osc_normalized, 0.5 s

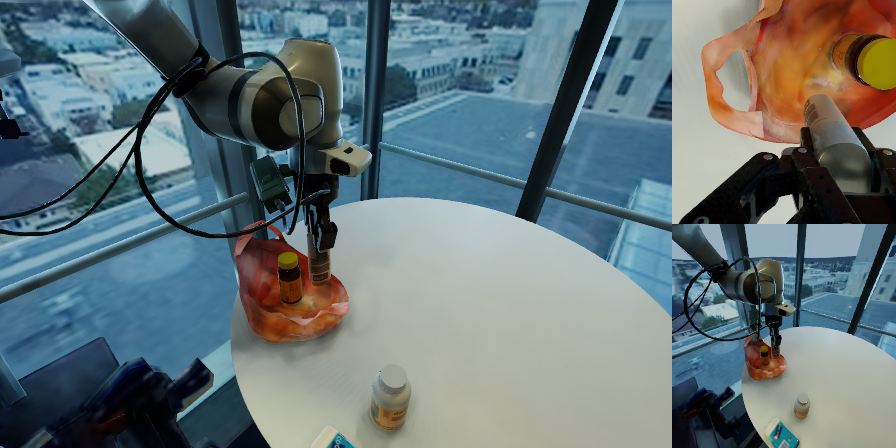R 519 -16 147, 0 0 -100, 50 87 0, 33. Camera 160 -364 516, 65 55 -53, 65 -76 0

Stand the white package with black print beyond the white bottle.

[0.088, -0.306, 0.129, 0.001, -0.001, 0.172, 1.00]
